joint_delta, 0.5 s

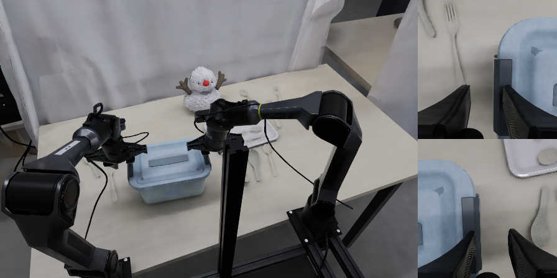R joints 53 94 -67 -19 58 67, 253 -66 149, 31 -3 -95, -8 -100 0, 34. L joints -21 83 -54 5 51 -17, 285 209 151, 27 -2 -96, -9 -100 0, 35. Camera -323 118 838, 66 -20 -72, -29 -96 0

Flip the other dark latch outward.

R497506513502483507499 L502502515500482500499
